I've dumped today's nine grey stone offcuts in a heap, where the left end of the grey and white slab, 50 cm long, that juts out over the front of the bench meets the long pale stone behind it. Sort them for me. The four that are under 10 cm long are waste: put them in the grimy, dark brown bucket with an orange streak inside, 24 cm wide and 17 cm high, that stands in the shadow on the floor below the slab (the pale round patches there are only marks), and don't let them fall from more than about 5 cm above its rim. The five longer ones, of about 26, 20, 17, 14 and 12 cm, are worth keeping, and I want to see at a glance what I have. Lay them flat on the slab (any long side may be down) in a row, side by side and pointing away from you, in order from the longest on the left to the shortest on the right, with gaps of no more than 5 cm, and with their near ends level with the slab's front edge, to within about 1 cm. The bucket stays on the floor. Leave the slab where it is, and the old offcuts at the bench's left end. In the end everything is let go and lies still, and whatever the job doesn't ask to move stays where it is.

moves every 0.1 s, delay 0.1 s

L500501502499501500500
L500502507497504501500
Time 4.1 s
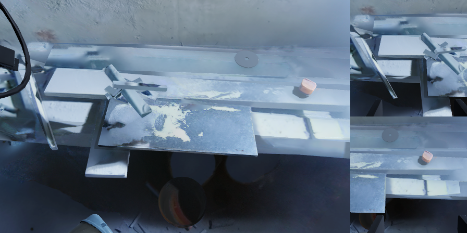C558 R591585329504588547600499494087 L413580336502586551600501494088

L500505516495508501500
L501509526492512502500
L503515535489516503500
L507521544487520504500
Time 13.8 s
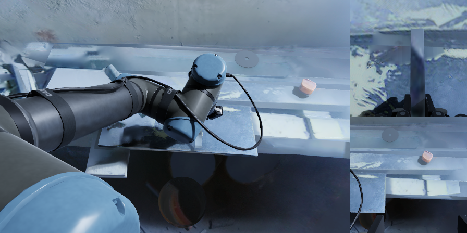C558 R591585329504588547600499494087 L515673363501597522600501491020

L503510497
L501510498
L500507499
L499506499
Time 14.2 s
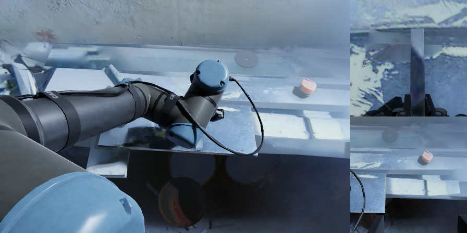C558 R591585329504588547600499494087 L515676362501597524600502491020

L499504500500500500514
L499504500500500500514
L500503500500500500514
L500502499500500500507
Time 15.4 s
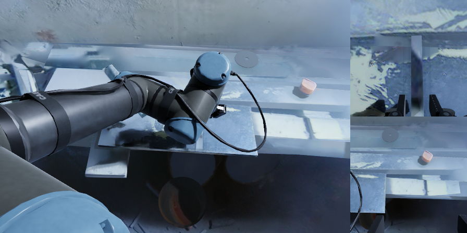C558 R591585329504588547600499494087 L515669362501597525600502491034

hold
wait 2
L497500502499501500500
L488498508498502501500
L476495515497505503500
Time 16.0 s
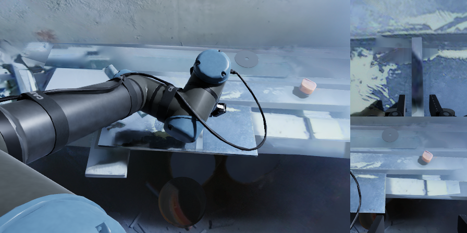C558 R591585329504588547600499494087 L515668362501597524600502490034

L463491522496508504500
L452489526495510504500
L442487529494512504500
L435485529494513504500
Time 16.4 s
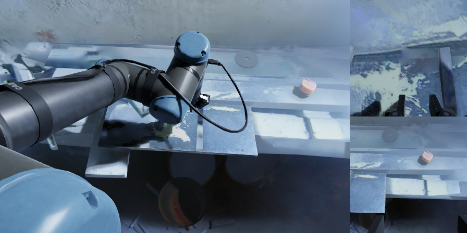C558 R591585329504588547600499494087 L500665370498598519598506480034

L429483527493514503500
L426482523492514502500
L426481519492515501500
L429481514493514500500
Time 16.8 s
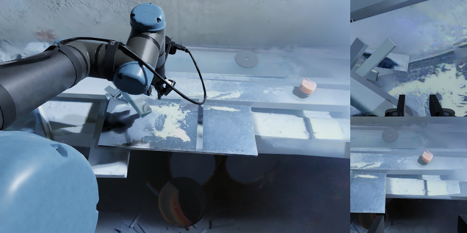C558 R591585329504588547600499494087 L475659379497599510593506463034

L433482509494513499500
L441484505495511499500
L450487503496510499500
L463490501497508499500
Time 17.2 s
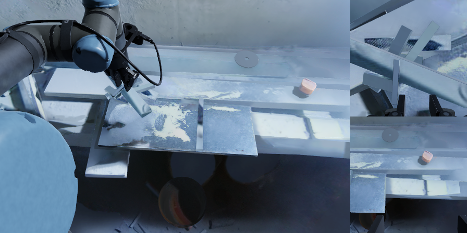C558 R591585329504588547600499494087 L451653383499600503585502448034

L477493500498505499500
L491496500
L498498500
hold
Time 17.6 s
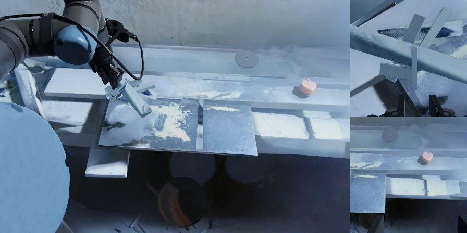C558 R591585329504588547600499494087 L443651383500600500582500443034

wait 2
L500505500499499500500
L500511500498499501500
L499516501497499501500
L499517501497499501500
L499515501
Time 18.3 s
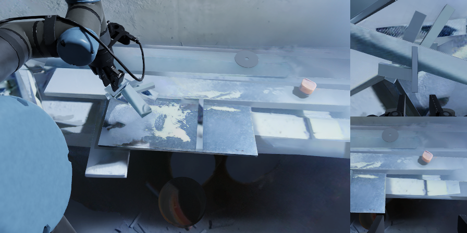C558 R591585329504588547600499494087 L443654383499600498583500444034

L500514500
L500514499
L500515499
L500516499
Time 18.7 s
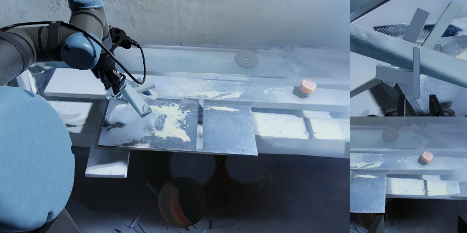C558 R591585329504588547600499494087 L443659383499600497583499445034

L500516499
L500514499
L500511499
L500508500
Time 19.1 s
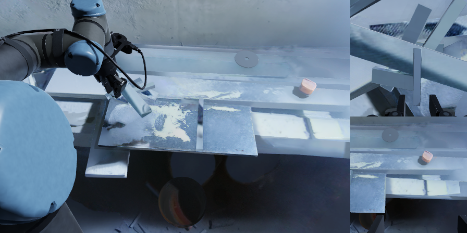C558 R591585329504588547600499494087 L443663383499600497583499445034

L499506499
L499504500500500501467
L500503499500500501467
L500502500500500500468
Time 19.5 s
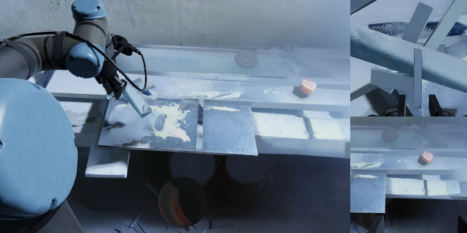C558 R591585329504588547600499494087 L442665383498600497583500445025

L501502499500500500484
L500501499500500500491
L500501499500500500491
L500498499500500500491
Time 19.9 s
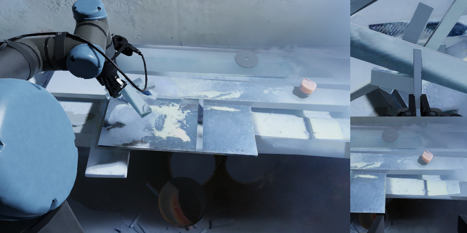C558 R591585329504588547600499494087 L443665383498600497583500445010

L500496499
L500491499
L500487501
L500483502
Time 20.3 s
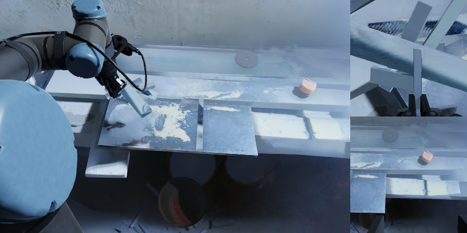C558 R591585329504588547600499494087 L443664382498600497583500445010

L500483501
L500484501
L500484501
L500489501
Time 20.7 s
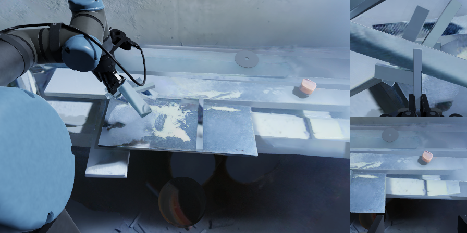C558 R591585329504588547600499494087 L443659382498600497583500445010

L500494501
L500498501
L500498501
L500498501
L500498501
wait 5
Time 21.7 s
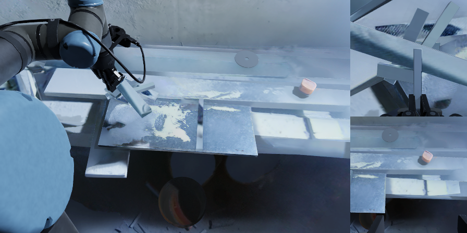C558 R591585329504588547600499494087 L443657383498600497583500445010

L505500498500501500491
L519501493500503501491
L540503484501505503491
L560505473502508504491
L575506462503510505491
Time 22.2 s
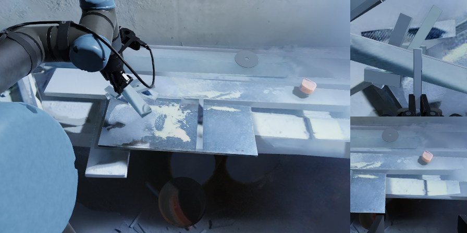C558 R591585329504588547600499494087 L452657379496600498581502441010

L586506450504513506491
L592507437506514507491
L593507424507515506491
L588507414509516505491
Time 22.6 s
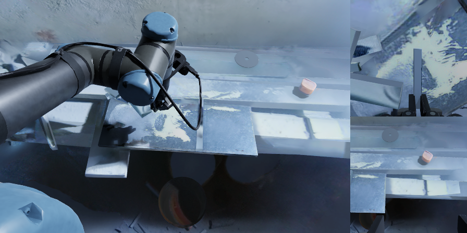C558 R591585329504588547600499494087 L483659360488599506570512429010

L581507405509517504491
L571506400510517503491
L560506397510516502491
L547505398511515501491
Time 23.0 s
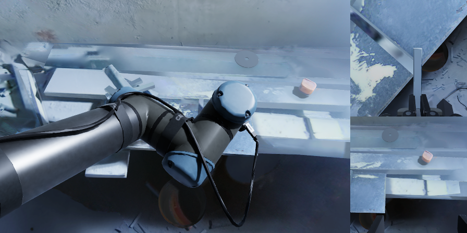C558 R591585329504588547600499494087 L512661326486597520553524419010

L535505403510515499491
L524504412509514498491
L515503423507512498491
L508503437506509498491
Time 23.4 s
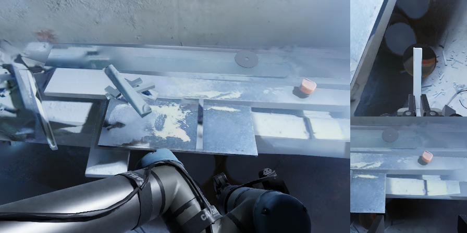C558 R591585329504588547600499494087 L525662292493594534537535414010

L504502453504507498491
L501502472503505498491
L500501488
L499501497
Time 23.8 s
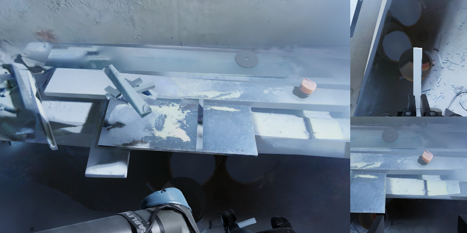C558 R591585329504588547600499494087 L527662276498592540531538413010

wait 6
L501502501
L505506506500499501491
L512512513500498501491
L519518522501497501491
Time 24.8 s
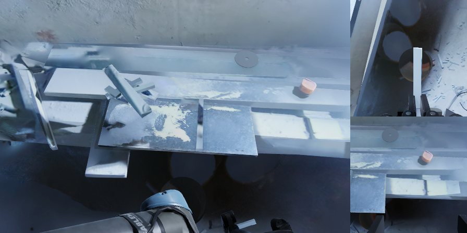C558 R591585329504588547600499494087 L528664277498592540531539413010

L524526528502497501491
L527534534502496502491
L530543539502495502491
L530552544502495502491
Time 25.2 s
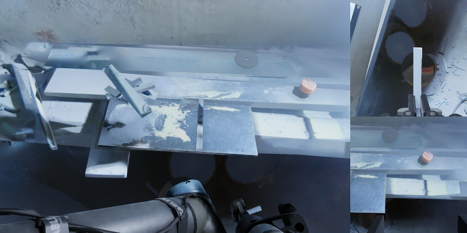C558 R591585329504588547600499494087 L536674287494591542534541415010

L528563548502495502491
L524573550502494503491
L518583551503494503491
L511591550503494503491
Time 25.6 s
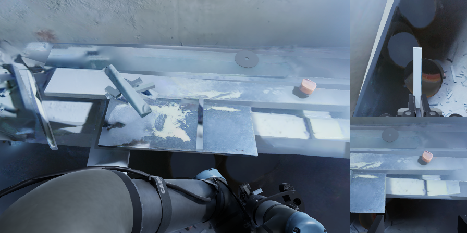C558 R591585329504588547600499494087 L546697304488589543538544419010

L503599548503494503491
L495605545502493503491
L485610539502493503491
L475612533502493503491
